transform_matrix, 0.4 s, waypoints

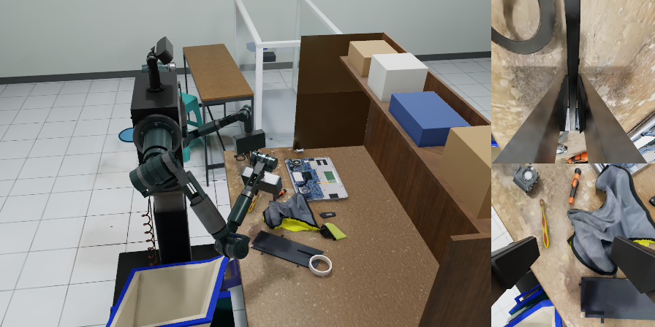R 403 -110 131, 23 34 -91, 83 -56 -1, 80. L 403 286 33, 7 -7 -99, 97 23 6, 8. Camera 112 -1552 1294, 12 82 -56, 99 -14 0
right matrix: 0.515 0.827 0.227 0.403 0.753 -0.563 0.342 -0.110 0.410 -0.005 -0.912 0.131; gripper: 0.080
left matrix: -0.224 0.972 0.073 0.403 0.971 0.229 -0.070 0.286 -0.085 0.055 -0.995 0.033; gripper: 0.008

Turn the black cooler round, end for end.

right matrix: 0.515 0.826 0.228 0.403 0.752 -0.563 0.343 -0.110 0.412 -0.006 -0.911 0.131
left matrix: -0.226 0.972 0.073 0.403 0.970 0.231 -0.078 0.286 -0.093 0.053 -0.994 0.027; gripper: 0.000
